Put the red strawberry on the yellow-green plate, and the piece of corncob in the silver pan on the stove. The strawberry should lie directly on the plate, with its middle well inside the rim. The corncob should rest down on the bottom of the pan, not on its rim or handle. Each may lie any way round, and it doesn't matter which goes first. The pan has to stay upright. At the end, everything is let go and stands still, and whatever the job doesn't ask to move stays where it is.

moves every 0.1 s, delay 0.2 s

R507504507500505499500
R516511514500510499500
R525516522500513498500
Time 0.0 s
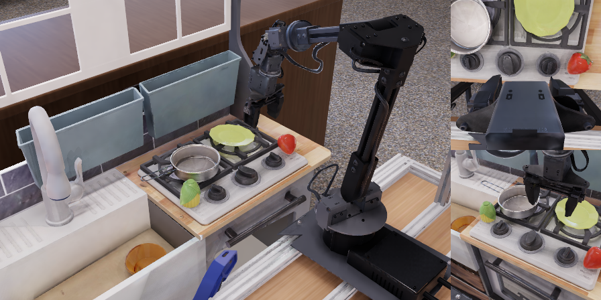C534 R519631459489599504429495430056

R533521527499514497500
R533525527499514497500
R531528527500514498500
R523528519499514498500
R516526512498514498500
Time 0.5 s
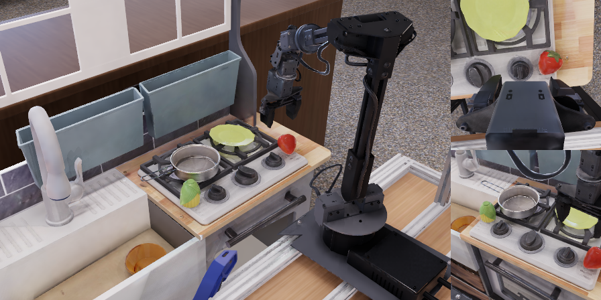C534 R529638470493599508417498445056

R509521506499507498500
R506518502
R505511500
R505507499
R505505499
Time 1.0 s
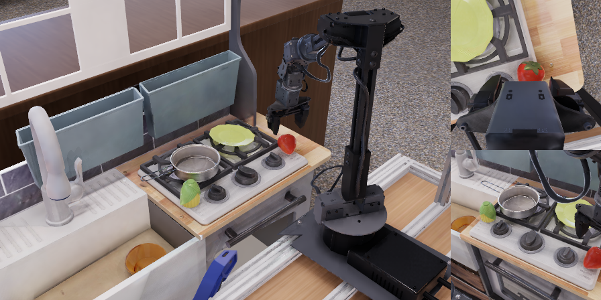C534 R533646476496599511410501456056

R505505499
R505505499
R504504499
R502502499
R501501500
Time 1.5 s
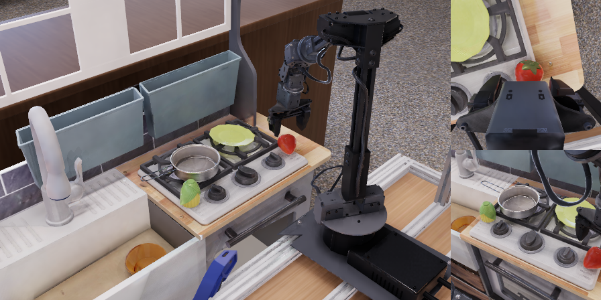C534 R534647475496599510410500457056

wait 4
R501510501
R502521502
R502522500
R501517499
R500511500
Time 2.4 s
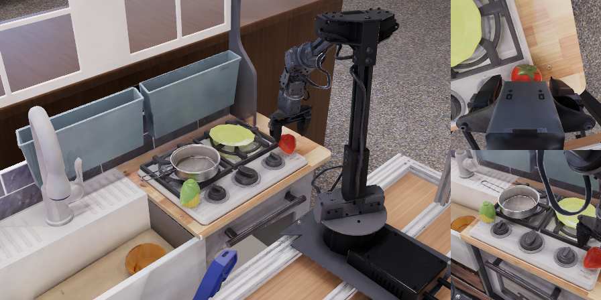C534 R535652476496599510409501458056

R499508500
R499504500499501501467
R499501500499500501467
R500499500500500500480
R500500500500500500486
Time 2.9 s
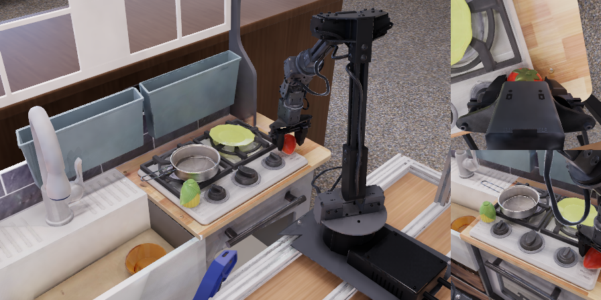C534 R535657476497600509409501459041

R500499500500500501487
R499499500500500501487
R500489500
R499478500
R495468501
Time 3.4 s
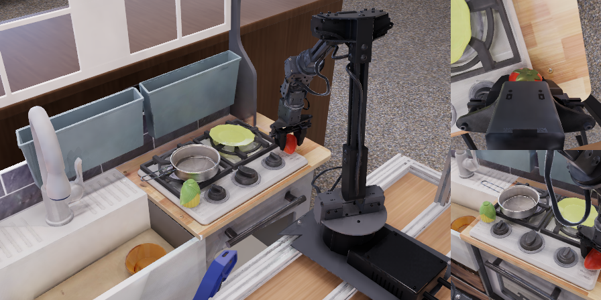C534 R536657476497600509409501458037

R491460504
R493473504
R496489502
R496497500
R496497500
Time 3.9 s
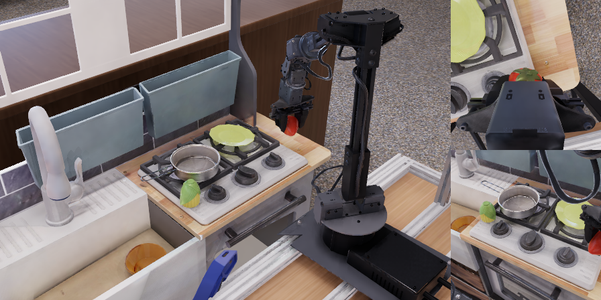C534 R535645476496600508409500459036

R497498499
R497498499
R497498500
R498499500
hold
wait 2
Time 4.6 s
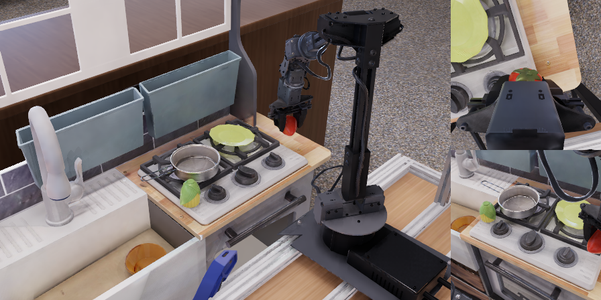C534 R534645476496600508409500458036

R486499502
R473499503
R459499505
R453501505
R452506505
R454509504
R467514503
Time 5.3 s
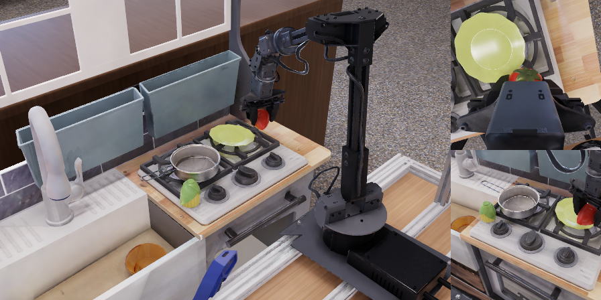C534 R518643479494599510408499460036

R479517502
R491517502
R496515502
R498512501
R500510500
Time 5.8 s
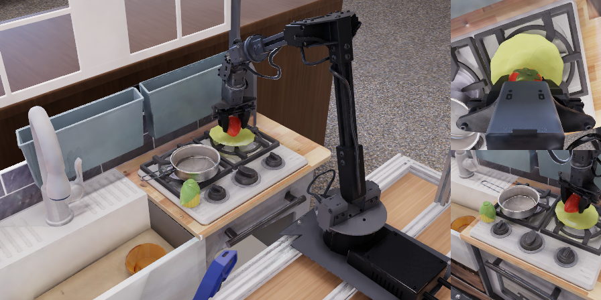C534 R505648479495600508409499459036

R500507500500500499520
R500505501500500499520
R501504501500500499514
R501504501
R500504500
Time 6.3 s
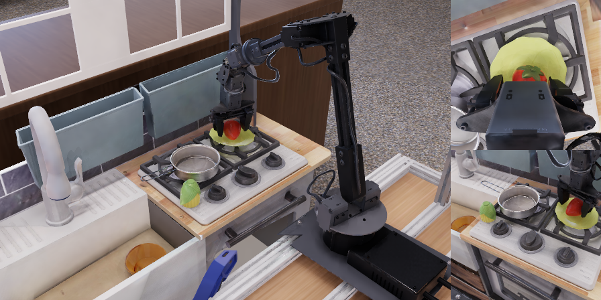C534 R505650480495600508409499459054

R500503500
R501502500
hold
hold
R501485499
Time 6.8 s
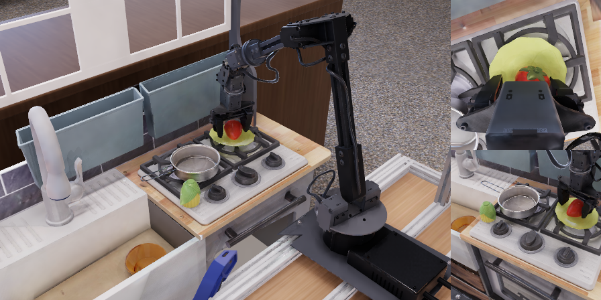C534 R505651480496600508409500459054

R501470498
R497463487500504500500
R492459478502508501500
R486477463501508501500
R481493455501507501500
